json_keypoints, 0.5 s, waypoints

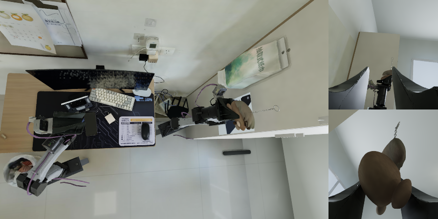R -66 -473 700, -14 -33 93, 26 90 36, 45. L 149 106 628, 1 -38 92, -95 28 13, 35. Camera -3 -4 1347, 10 -27 -96, -37 -90 21
{"right": {"points": [-49.6, -433.3, 588.3, -74.7, -502.2, 688.7, -57.4, -443.8, 712.0]}, "left": {"points": [147.2, 151.6, 517.6, 122.8, 113.4, 632.0, 174.7, 97.9, 624.9]}}

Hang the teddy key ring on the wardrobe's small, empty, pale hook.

{"right": {"points": [-67.4, -480.4, 585.1, -93.5, -541.5, 685.6, -88.3, -524.7, 695.1]}, "left": {"points": [148.1, 152.9, 514.6, 122.9, 113.4, 628.4, 175.2, 98.1, 621.4]}}
